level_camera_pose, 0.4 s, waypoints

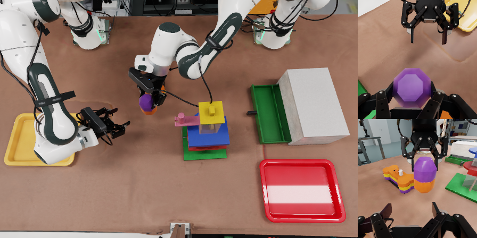R -268 899 357, 65 45 61, 69 -2 -72, 87. L -159 874 412, -35 87 -35, -71 0 70, 71. Camera 1039, -2 93 35, 100 2 0
R433725339565545561569498428087 L460718353465587465429500570071

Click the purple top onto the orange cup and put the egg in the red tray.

R426721342563546562571498429087 L498710372473590465420500561031
